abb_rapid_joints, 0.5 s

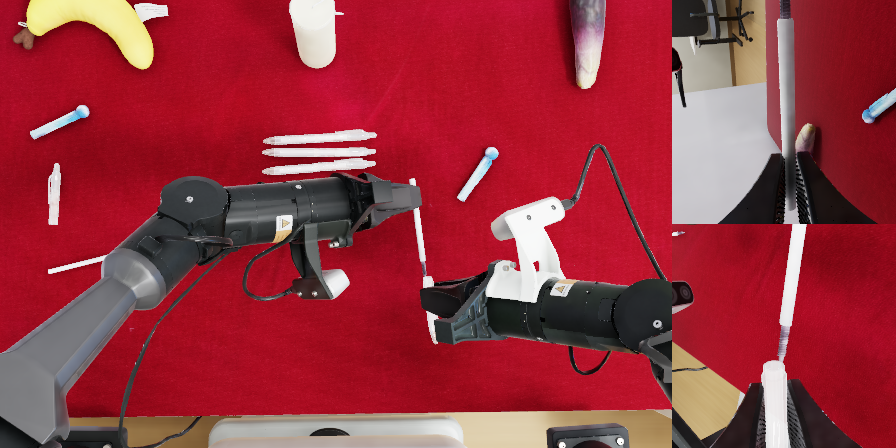R joints 12 80 -38 54 50 -33, 214 -109 183, 6 69 -72, 24 -71 -66, 10. L joints -32 116 -64 79 -45 42, 314 -82 177, 11 -91 -39, -6 39 -92, 5. Camera 257 -10 853, 5 0 -100, -2 -100 -1
T_ROB_R: MoveAbsJ [12.5,80.4,-38.0,53.5,49.6,-33.2], vmax, fine, tool0;
T_ROB_R: g_MoveTo 9.9;
T_ROB_L: MoveAbsJ [-32.2,116.0,-64.2,78.8,-44.9,42.3], vmax, fine, tool0;
T_ROB_L: g_MoveTo 4.7;

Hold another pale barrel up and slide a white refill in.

T_ROB_R: MoveAbsJ [13.0,79.9,-37.6,53.5,47.8,-32.7], vmax, fine, tool0;
T_ROB_R: g_MoveTo 0.0;
T_ROB_L: MoveAbsJ [-34.6,114.1,-61.1,75.4,-45.1,44.0], vmax, fine, tool0;
T_ROB_L: g_MoveTo 0.0;
